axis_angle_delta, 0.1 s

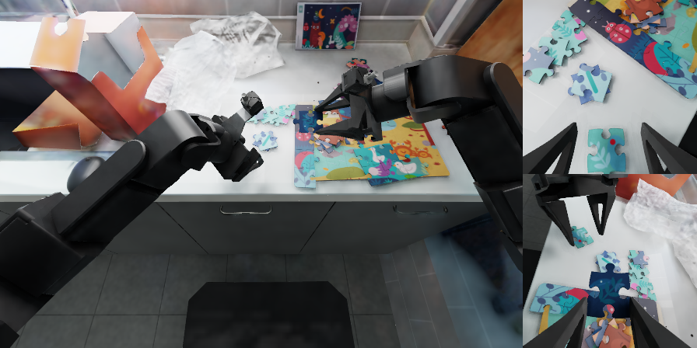R 514 -88 111, 22 77 -60, 94 0 34, 41. L 492 48 41, 40 -52 -76, -81 -59 -2, 62. Base. Camera 219 25 430, 50 0 -87, -1 -100 0

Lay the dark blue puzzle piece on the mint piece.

right rotation: -0.95 0.29 0.12 0.1; gripper: 3.7
left position: 0.4 -1.4 2.4; rotation: -0.21 -0.57 -0.79 8.7; gripper: 6.3
base: 0.0 0.0 0.0
